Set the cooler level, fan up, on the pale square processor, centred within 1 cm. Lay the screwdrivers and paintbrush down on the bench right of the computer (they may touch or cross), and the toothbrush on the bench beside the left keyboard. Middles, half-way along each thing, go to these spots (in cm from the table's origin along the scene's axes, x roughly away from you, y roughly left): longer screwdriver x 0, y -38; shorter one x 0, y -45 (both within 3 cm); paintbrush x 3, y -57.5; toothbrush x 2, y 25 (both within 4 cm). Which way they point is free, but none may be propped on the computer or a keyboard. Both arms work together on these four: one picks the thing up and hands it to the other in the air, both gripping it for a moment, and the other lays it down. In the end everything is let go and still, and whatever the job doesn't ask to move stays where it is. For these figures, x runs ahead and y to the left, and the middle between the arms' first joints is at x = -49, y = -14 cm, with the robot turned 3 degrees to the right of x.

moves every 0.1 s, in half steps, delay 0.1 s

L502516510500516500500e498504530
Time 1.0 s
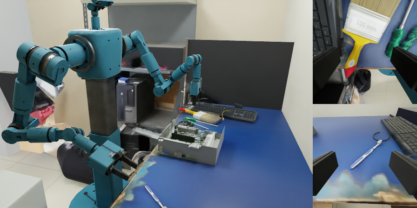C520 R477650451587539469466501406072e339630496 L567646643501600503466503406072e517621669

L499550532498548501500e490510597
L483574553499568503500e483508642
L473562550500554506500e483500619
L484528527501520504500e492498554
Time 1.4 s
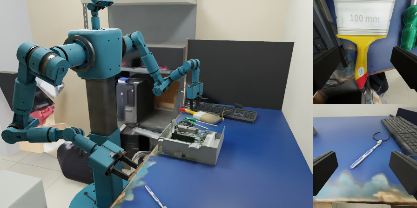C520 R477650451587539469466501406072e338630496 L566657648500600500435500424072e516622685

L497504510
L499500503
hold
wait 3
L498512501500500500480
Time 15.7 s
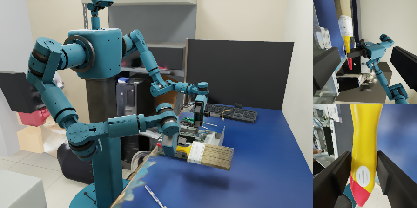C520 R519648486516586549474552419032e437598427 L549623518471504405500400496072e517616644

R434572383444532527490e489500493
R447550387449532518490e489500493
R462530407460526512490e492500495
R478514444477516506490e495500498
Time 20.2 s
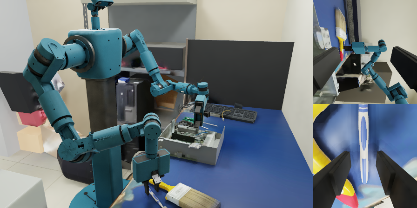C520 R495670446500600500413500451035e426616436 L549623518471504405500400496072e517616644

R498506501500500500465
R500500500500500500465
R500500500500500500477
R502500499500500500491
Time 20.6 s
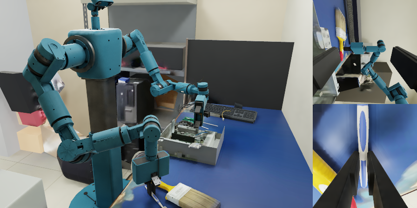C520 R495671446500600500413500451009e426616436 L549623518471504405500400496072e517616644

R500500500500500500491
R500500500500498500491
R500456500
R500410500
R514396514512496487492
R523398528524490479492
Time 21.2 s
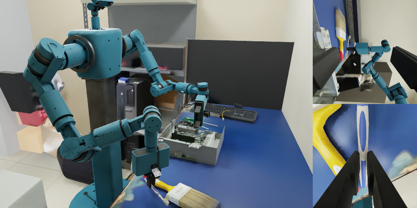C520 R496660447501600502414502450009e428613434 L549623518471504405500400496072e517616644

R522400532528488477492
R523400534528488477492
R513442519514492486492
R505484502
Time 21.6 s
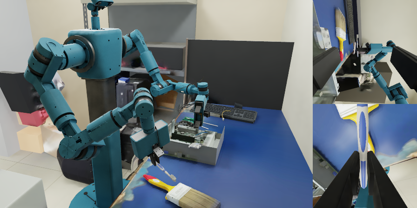C520 R500640454515597521420525446009e429611432 L549623518471504405500400496072e517616644

hold
hold
R502502506503498501492e501502502
R509504524508490499492e505504509
R516506550518480496492e508510516
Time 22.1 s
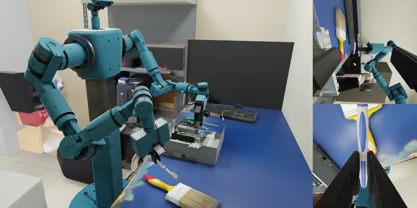C520 R500639455515596523421526444009e430610432 L549623518471504405500400496072e517616644

R524506572527474492492e513514523
R531504591535468490492e515516531
R534498607540464486492e520518537
R540490615544466482492e522520543
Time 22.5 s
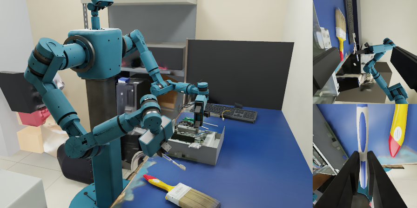C520 R506640472514587546437544436009e433613437 L549623518471504405500400496072e517616644

R543480620549468476492e521520548
R545472620552470473492e520520550
R550466614553476470492e522520554
R554462604553484470492e520520555
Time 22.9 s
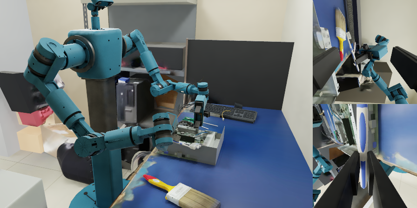C520 R516635497514561578464576446009e438617447 L549623518471504405500400496072e517616644

R554460591551492471492e518518555
R556462578547498472492e513518555
R553468564544504474492e512514551
R550474550537508478492e508514546
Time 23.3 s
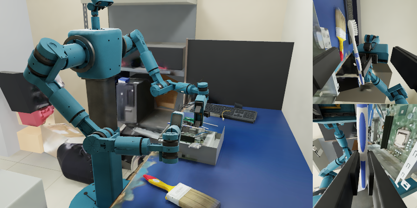C520 R528627515520525595487597477009e441620458 L549623518471504405500400496072e517616644

R546484539530510483492e509510542
R538488529523510487492e508506533
R526494520516508492492e504504524
R517498511511504496492e503502514
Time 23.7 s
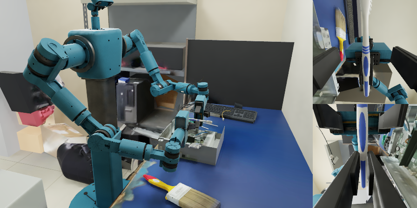C520 R537623522528502596499600498009e443622465 L549623518471504405500400496072e517616644

R506500504e502500506
hold
hold
hold
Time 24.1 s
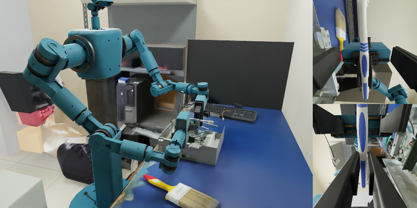C520 R539624523529498596499600502009e443623467 L549623518471504405500400496072e517616644

hold
L500502500500500500460
L500500500500500500460
L500500500500500500460
L500500500500500500460
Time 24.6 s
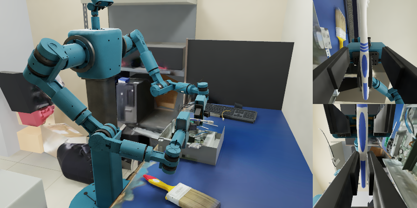C520 R539624523529498596499600502009e443623467 L549623518471504405500400496044e517616644

L500500500500500500472
L500500500500500500487
L500500500500500500492
L500500500500500500492
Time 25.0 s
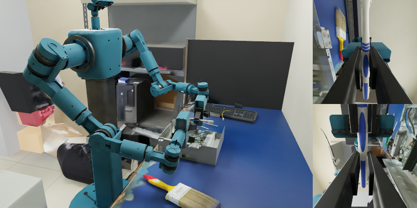C520 R539623523529498596500600502009e443623467 L549623518471504405501400495009e517616644

L500500500500500500492
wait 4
R500500500500500500540
R500500500500500500540
R500500500499500498540
R500500500499500498539
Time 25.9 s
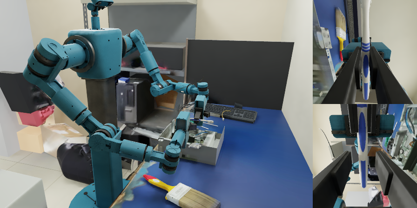C520 R539623523529498596500600502040e443623467 L549623518471504405500400496009e517616644

R500500500500500500524
R500500500500500500508
hold
hold
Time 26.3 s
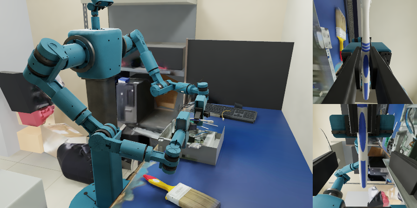C520 R539623523529498596500600502072e443623467 L549623518471504405500400496009e517616644

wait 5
L499506515506504494492e510496509
L500524558521516475492e532486542
L505550615542526457492e558472579
L528572673563528445492e574456610
L552584721578526440492e576440628
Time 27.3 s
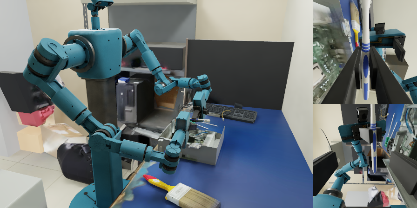C520 R539623523529498596500600502072e443623467 L548630535461533414477406475009e525612655

L579572748583516440492e568428631
L590546744578506444492e552428621
L580518705562498454492e535436598
L553502628537496472492e520458561
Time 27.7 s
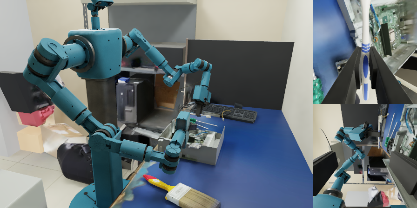C520 R539623523529498596500600502072e443623467 L563643584479586453442451435009e537599679

L520498550514500491492e508482523
L503500509
hold
hold
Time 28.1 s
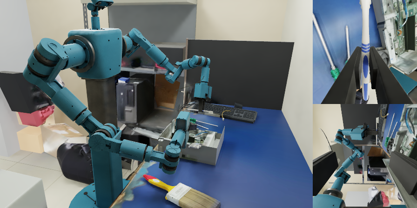C520 R539623523529498596500600502072e443623467 L568643596487592463439463430009e539595687

hold
L513534548516490498492e495504517
L532598661550470497492e486508550
L540630745570458494492e478510576
L525594710557466494492e481508564
L506538593525486497492e491504527
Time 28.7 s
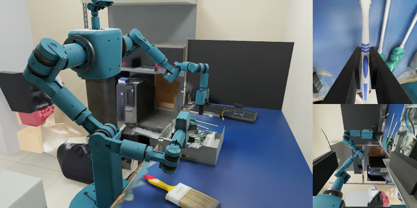C520 R539623523529498596500600502072e443623467 L575662630495600496456494410009e537596695

L502508518
hold
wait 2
L500512500
L500524500
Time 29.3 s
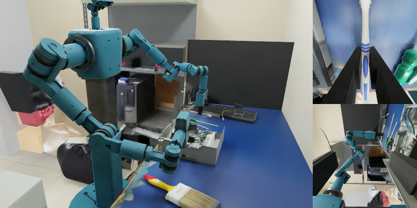C520 R539623523529498596500600502072e443623467 L576665638496600502459500409009e536596699

L500526500
L500522500
L500512500500500500517
L500504500500500500517
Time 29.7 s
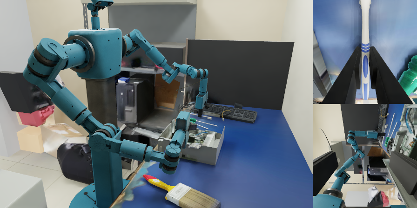C520 R539623523529498596500600502072e443623467 L576669638496600502459500409011e535598698

L500500500500500500512
hold
hold
hold
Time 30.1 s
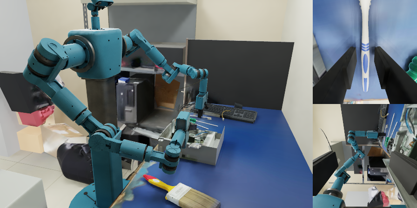C520 R539623523529498596500600502072e443623467 L576669638496600502459500409025e535597698

L500456500500500500506
L500410500500500500506
L504438499
L504484499
hold
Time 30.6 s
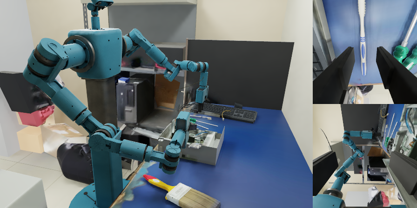C520 R539623523529498596500600502072e443623467 L576658637496600502459500409030e537594697

hold
L499504473499504498500e499516473
L494514413499516496500e491548416
L482518366496524495500e481566371
L478512385497520497500e480550392
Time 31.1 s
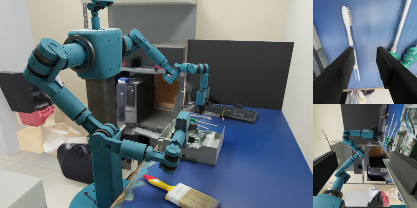C520 R539623523529498596500600502072e443623467 L575660626499600502452501412030e537599689

L487506445497508499500e489520451
L498502488
hold
hold
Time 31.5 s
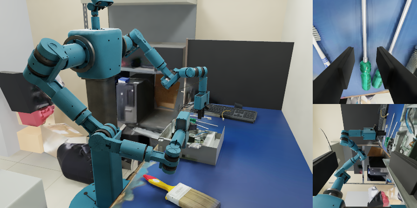C520 R539623523529498596500600502072e443623467 L573661615500600500446500416030e534604677

hold
L498512501
L497524503
L497528503
L497528503501498502500
L497528503
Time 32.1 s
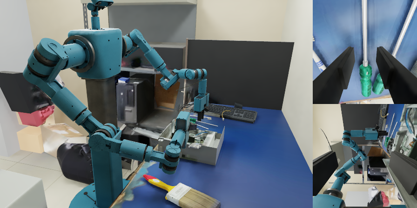C520 R539623523529498596500600502072e443623467 L572666615500600500447500415030e533606677

L499528503
L498522501
L498510501500498500470
L498502501500498500470
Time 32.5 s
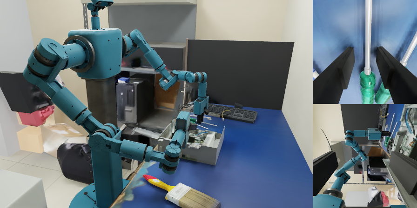C520 R539623523529498596500600502072e443623467 L572670616499600501448500415025e532608678

L500502500500500500482
L500502500500500500493
L500500500500500500493
L500500500500500500493
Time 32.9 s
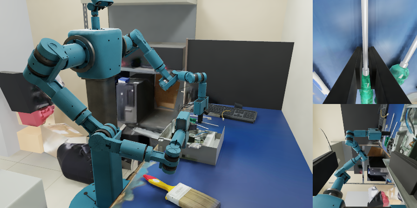C520 R539623523529498596500600502072e443623467 L572671616499600501448500414008e532608678

L500454500
L500410500
L501416478485498505493
L498438458468496512493
L494444455465494515493
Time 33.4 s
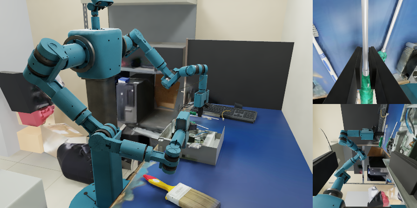C520 R539623523529498596500600502072e443623467 L571657613495600493450491414008e534604678

L494446460467494514493
L497468475479498507493
L500492494
hold
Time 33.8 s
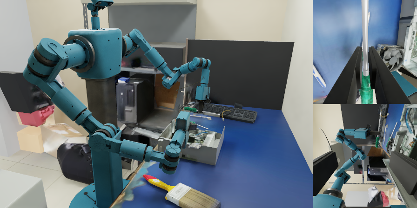C520 R539623523529498596500600502072e443623467 L570648606488596474453472416008e534604680

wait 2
L496502489497502503493e502498493
L485504459489506510493e501500480
L468504416476510517493e499504467
L453498377462514524493e498506452
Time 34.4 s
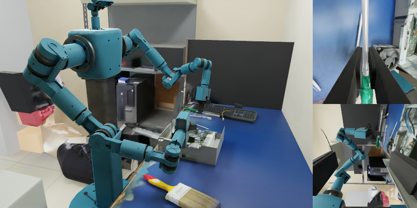C520 R539623523529498596500600502072e443623467 L568649600482593469452464420008e534604677

L446488350453514530493e495506440
L443470329446508534493e493504428
L447452319440502534493e489502423
L458436319438496533493e486500420
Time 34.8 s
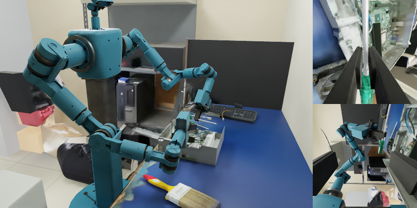C520 R539623523529498596500600502072e443623467 L557645567460569440459428444008e533605665

L472428329440488534493e483496419
L490426342446480532493e482494421
L505434360453476530493e482490428
L514448385463476528493e483488434
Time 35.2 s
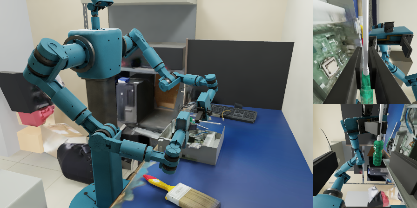C520 R539623523529498596500600502072e443623467 L553630532457527414483404479008e529604649

L517462411474476522493e485490446
L516476437485480516493e487494464
L509492465491490510493e492496477
L502496487497496503493e498496488
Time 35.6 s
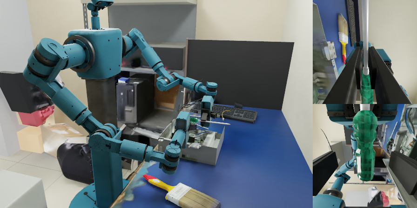C520 R539623523529498596500600502072e443623467 L556624515469505405499400495008e527603639

L501496496
hold
hold
hold
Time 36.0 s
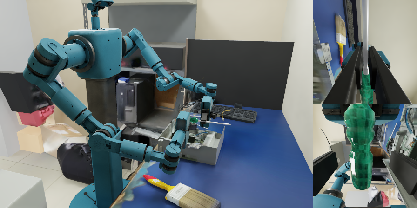C520 R539623523529498596500600502072e443623467 L556622513470504405500400496008e526602637

hold
R500500500500500500460
R500500500500500500460
R500500500500500500460
